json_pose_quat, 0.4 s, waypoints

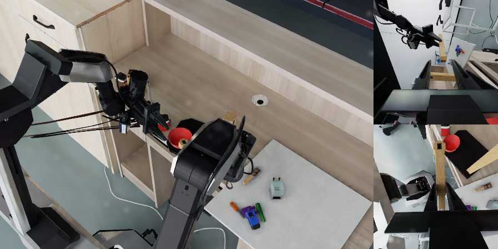R 335 -175 201, 18 68 -71, 91 -39 -15, 20. L 357 -26 207, -20 -98 -2, -15 5 -99, 45. Camera -151 -547 1073, 50 43 -75, 65 -76 0
{"right": {"position": [0.335, -0.175, 0.201], "rotation": [0.261, -0.789, -0.484, -0.274], "gripper": 0.020}, "left": {"position": [0.357, -0.026, 0.207], "rotation": [0.123, -0.016, -0.715, 0.688], "gripper": 0.045}}

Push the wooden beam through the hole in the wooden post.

{"right": {"position": [0.333, -0.150, 0.207], "rotation": [0.278, -0.768, -0.512, -0.267], "gripper": 0.000}}
